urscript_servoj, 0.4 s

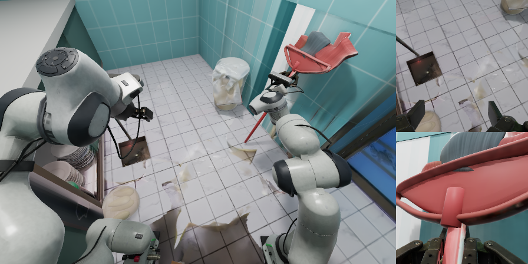R joints 45 25 -48 -89 -105 124 121, 802 -468 640, 60 -74 31, -78 -62 4, 25. L joints -4 -45 -6 -109 0 91 -9, 350 316 684, 46 -1 -89, -1 -100 0, 88. Camera -66 63 1122, 63 3 -77, 4 -100 0
servoj([0.7902, 0.4445, -0.8338, -1.5540, -1.8368, 2.1688, 2.1167]) # right
rq_move(182) # right
servoj([-0.0779, -0.7769, -0.0991, -1.9015, 0.0020, 1.5919, -0.1511]) # left
rq_move(0) # left

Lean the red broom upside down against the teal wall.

servoj([0.8194, 0.3847, -0.8392, -1.6171, -1.8988, 2.1987, 2.1271]) # right
rq_move(253) # right
